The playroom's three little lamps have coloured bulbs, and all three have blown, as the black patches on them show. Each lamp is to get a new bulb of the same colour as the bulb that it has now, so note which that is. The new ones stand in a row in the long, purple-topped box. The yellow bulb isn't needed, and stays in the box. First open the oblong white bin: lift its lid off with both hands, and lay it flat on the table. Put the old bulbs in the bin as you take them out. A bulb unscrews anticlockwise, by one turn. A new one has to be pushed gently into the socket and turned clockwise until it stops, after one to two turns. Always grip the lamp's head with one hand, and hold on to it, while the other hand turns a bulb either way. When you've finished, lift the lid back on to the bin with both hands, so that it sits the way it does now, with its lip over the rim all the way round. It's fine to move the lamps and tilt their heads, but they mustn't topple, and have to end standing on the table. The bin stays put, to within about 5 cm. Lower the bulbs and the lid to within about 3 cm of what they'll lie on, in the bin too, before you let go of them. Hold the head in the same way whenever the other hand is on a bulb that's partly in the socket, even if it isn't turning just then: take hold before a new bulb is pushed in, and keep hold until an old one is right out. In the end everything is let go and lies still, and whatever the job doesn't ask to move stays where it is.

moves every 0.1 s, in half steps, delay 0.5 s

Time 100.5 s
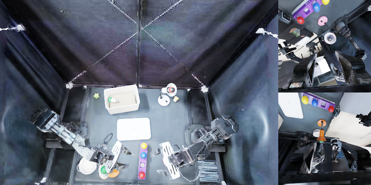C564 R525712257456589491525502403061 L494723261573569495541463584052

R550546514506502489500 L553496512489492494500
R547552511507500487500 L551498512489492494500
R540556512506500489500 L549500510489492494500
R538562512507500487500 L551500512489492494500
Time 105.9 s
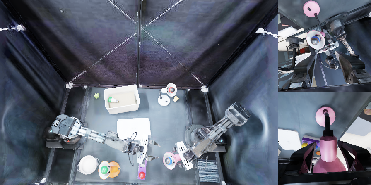C564 R560766266473596492528500404061 L531734272579562496523478595052

hold
R502500500500498500460
R500498500500498502460
R500498500500500502460
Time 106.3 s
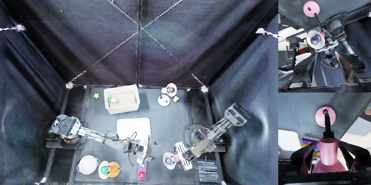C564 R559768266473596492529500404061 L531734272579562496523478595052

R500498500500500500467
R500498500500500500467
R500498500500500500467
R500494500 L502502500
R500488500 L504504499
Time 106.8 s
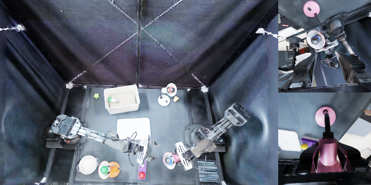C564 R560768266473596492529500404034 L531734272579562496523478595052

R500482502499504504490 L504504499
R497474504498510508490 L506506499
R498472508495520513490 L510508500
R498472508494526521490 L513510498
R502478513495530524490 L515512499
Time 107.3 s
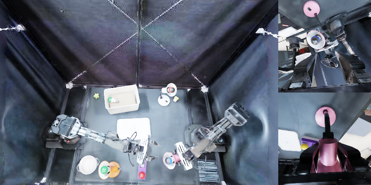C564 R560768266473596492529501404034 L531734272579562495523478595052

R501482515497532524490 L516512501498498500500
R502490513497526516490 L518512501
R502496513498520508490 L518512501
R501504506498512500490 L516510501
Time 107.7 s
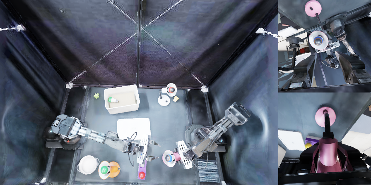C564 R560766268469595495519502402034 L531734272579562495523478595052

R500508502499506494490 L514508501
R498508498499502494490 L514506503
R496506499 L514506503
R496504497 L512506502
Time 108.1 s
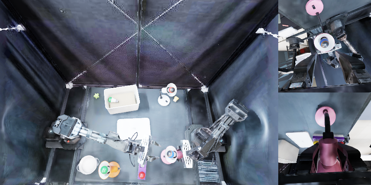C564 R560765271459591502500502400034 L532736272579562495523478595052

R496500497 L512506502
L510504502
L510504502
L508504502
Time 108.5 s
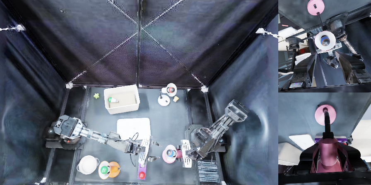C564 R561767272462592503496502400034 L533737272579562495523478595052

L508504502
R499498496 L508502502
L504502501
L502502500
hold
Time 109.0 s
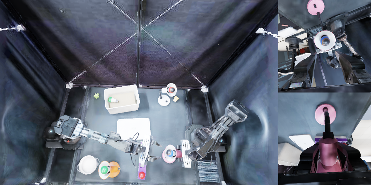C564 R561767272462592503496502400034 L534737272579562495523478595052

hold
hold
hold
L507504497
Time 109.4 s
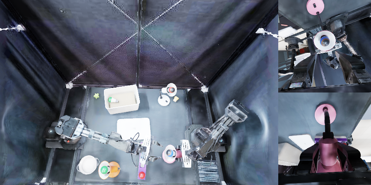C564 R561767272462592503496502400034 L535737272579562495522478595052

L515510497502502500500
L529520497506504499500
L539528499509506498500
L545532501509506498500
L545530499507504497500
L529520499
L525514499
L525512499
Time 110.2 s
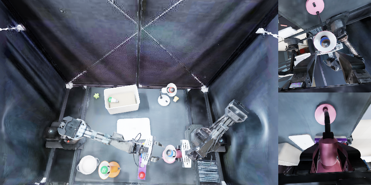C564 R561767272462592503496502400034 L538740271579561495523477595052

L522512502
L518510501
L516508501
L515506499
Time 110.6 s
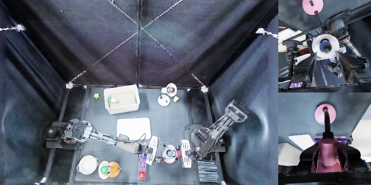C564 R561767272462592503496502400034 L545745271579561496525475594052

L513504498500500500500
L510502500
L508502500
L510506502
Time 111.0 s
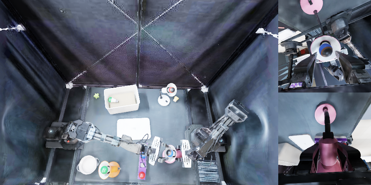C564 R561767272462592503496502400034 L548748271579561496525474593052

L507500503
hold
L500494500
L498494500
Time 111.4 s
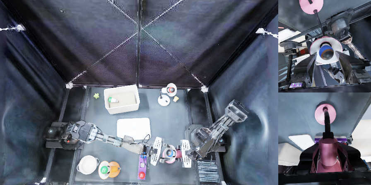C564 R561767272462592503496502400034 L551750271579561496524475594052

L498494500
L498494500
L500496500
L500496500
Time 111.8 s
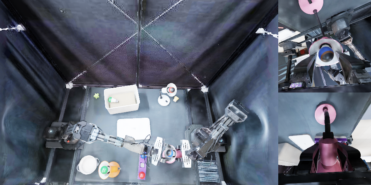C564 R561767272462592503496502400034 L552751271579561496524475594052

hold
hold
hold
hold
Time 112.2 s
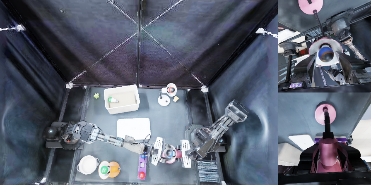C564 R561767272462592503496502400034 L552751271579561496525474594052

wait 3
L500498500498500500460
L500498500498500500460
L500498500500500500462
L500498500500500500462
L500498500500498500462
L500498500463470501490
L498498500424442504490
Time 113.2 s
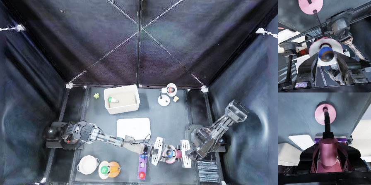C564 R561767272462592503496502400034 L552751271579561496525475593040

L500498502405428504490
L498498500402424503490
L498498498401424505490
L500498498401424505490
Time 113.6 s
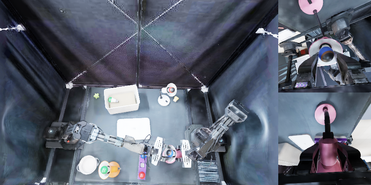C564 R561767272462592503496502400034 L552750271579561496522478595040

L500502498399424505490
R502504500 L500502498399424505490
R502504500 L502502498400424503490
R502504502 L502500498399424505490
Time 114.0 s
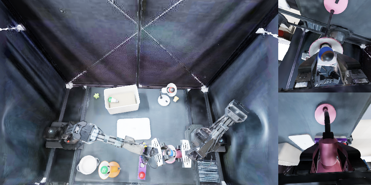C564 R560767272461592503496502400034 L552750271579561496477536591040

R502504502 L502502498399424505490
R502504502 L502500498399422505490
R504504503 L504502501399422505490
R502502502 L504500501399422505490
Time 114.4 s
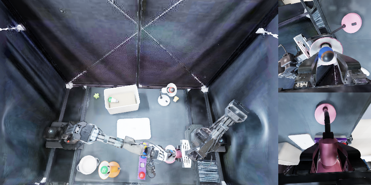C564 R560767272461592503496501400034 L551749271579561495443576531040

R501502504 L504500501397422504490
L502500500397422504490
L504500501400424503490
L504500501400424503490
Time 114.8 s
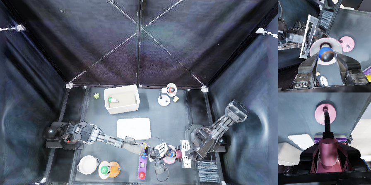C564 R560767272461592502496501400034 L552749270579561496445568452040

L502500500397422504490
L502498500397422504490
L500498502400424503490
L500498500402424503490
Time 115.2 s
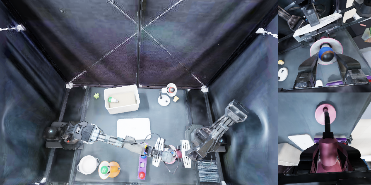C564 R560767272461592502495501400034 L552749271579561496482517403040

L500496500402424503490
L500498502402424503490
L499498504402424503490
L497498504402424503490
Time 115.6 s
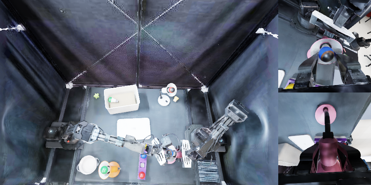C564 R561767272462592503496501400034 L552749271579561496531454417040

L497500504404426504490
L497500504404426504490
L498500502404426504490
L495500503404424504490
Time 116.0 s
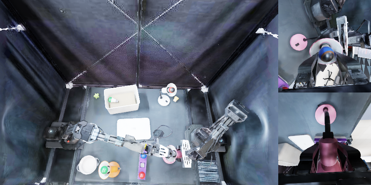C564 R561767272462592503496501400034 L552749271579561496560421485040

L494500501440454503490
L491496502477482502490
L485494501
L482488500
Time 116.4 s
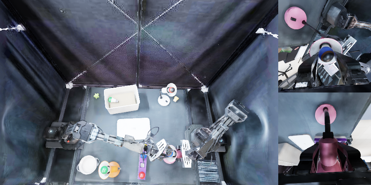C564 R561767272462592503496501400034 L552749271579561496550440562040

R503500496 L482488500
R503500496 L484490501
R503500496 L488494500
L490498498
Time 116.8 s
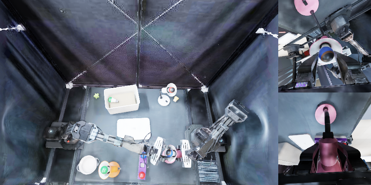C564 R560767272461592503496502400034 L551749271579561496530466589039

L494500499
L494498499
L494498499
L494498499
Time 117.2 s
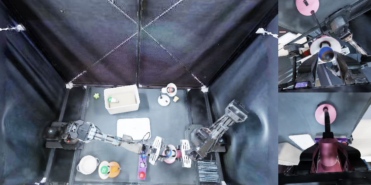C564 R560767272461592503496502400034 L549748271579561496530467589039

hold
hold
hold
hold
hold
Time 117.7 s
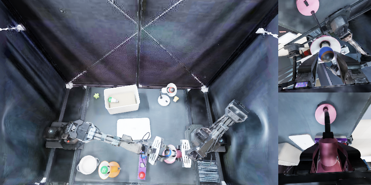C564 R560767272461592503496502400034 L548747271579561496530467590039

hold
L492496500
L485490501502502500490
L469478500
L459468500
L453462503504502501490
L447464502504502503490
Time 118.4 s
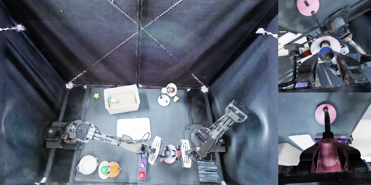C564 R560767272461592503496502400034 L548747271579561496530467590039

L447476512505500507490
L449482521504500509490
L453492532504500511490
L459498543502498511490
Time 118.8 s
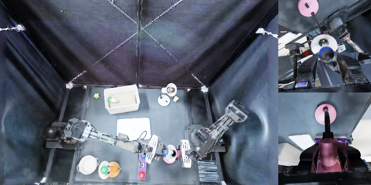C564 R561767272462592503496501400034 L543743273579561497530467589039

L463508554502496511490
L466512561504496511490
L468514561504496513490
L468516559504498513490
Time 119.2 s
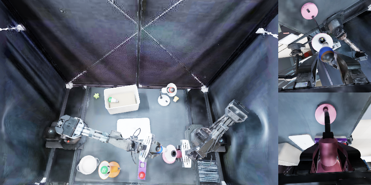C564 R561767272462592503496501400034 L533737275577564498531466589039

L470520557502498513490
L470520557502498513490
L470522557504496513490
L470520557504496513490
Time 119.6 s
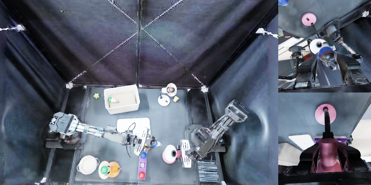C564 R561767272462592503496501400034 L526736284574568500531466589039

L470520557502498513490
L470522557502498513490
L470522557502498513490
L470524557504498513490
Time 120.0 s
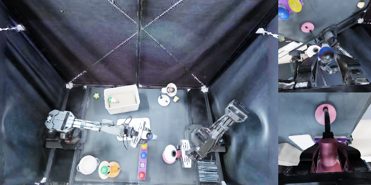C564 R561767272462592503496501400034 L520737295569572503531467589039

L470524557504496513490
L470522557502496513490
L470524557502498513490
L470526557501498515490
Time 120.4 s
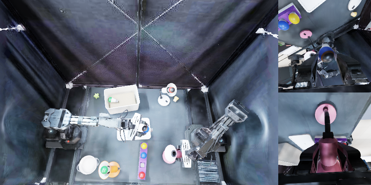C564 R561767272462592503496501400034 L514737305565576505531467589039

L472524558501496515490
L470524557501496515490
L470524557502498513490
L470526557502498513490
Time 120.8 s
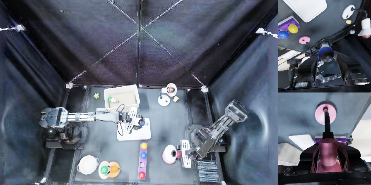C564 R561767272462592503496501400034 L509738315561579508531467589039

L470526559502498513490
L470526557501498515490
L472524558501496515490
L472524558501496515490
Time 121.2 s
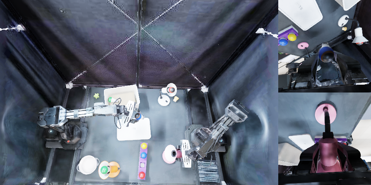C564 R561767272462592503496501400034 L503739326556582511531467589039

L472522558502498513490
L472520560502498513490
L472520560500498512490
L474518560500498512490
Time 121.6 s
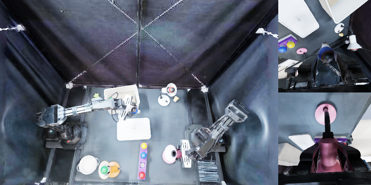C564 R561767272462592503496501400034 L497741336551585514531467589039

L476518559500498512490
L476520561502498513490
L478524561502498513490
L481524555500498512490
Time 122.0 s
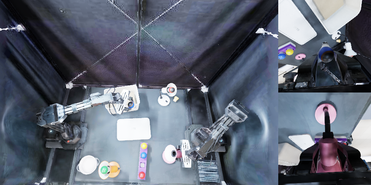C564 R561767272462592503496501400034 L491742346545588516531467589039

L488522542498498510490
L491522535498498510490
L494522529498500508490
L497520528500500508490
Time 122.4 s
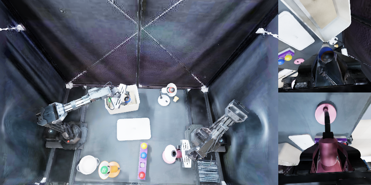C564 R561767272462592503496501400034 L485743356540590518531468589039

L497520528499500506490
L499520524499502506490
L503518517
L503518515499500506490
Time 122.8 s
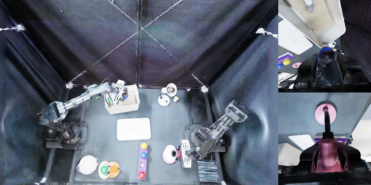C564 R561767272462592503496501400034 L481743363536591520531468590039

L503520517499500506490
L500520520498500508490
L500520520499500506490
L503518515
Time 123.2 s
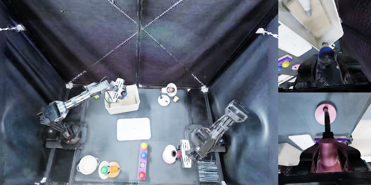C564 R561767272462592503496501400034 L479744366535591521531468590039

L506518509
L509518508
L509518508
L505512505
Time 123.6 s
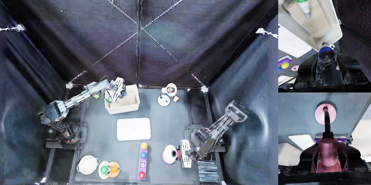C564 R561767272462592503496501400034 L478744368533592521531468590039

L503508505
L502504502
hold
hold
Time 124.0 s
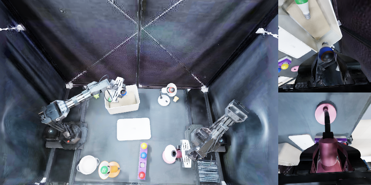C564 R561767272462592503496501400034 L478745369533592521531469590039

hold
L502508502
L505514507
L508528514
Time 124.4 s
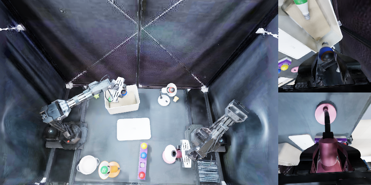C564 R561767272462592503496501400034 L479746370532593521532469590039

L510540520498496500490
L510552522
L508558522498496502490
L505560517
L506562513
L501562504
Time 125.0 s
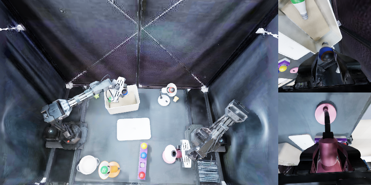C564 R561767272462592503496502400034 L480749372533592521531469590039

L498558500
L494546497
L495538495
L495534495
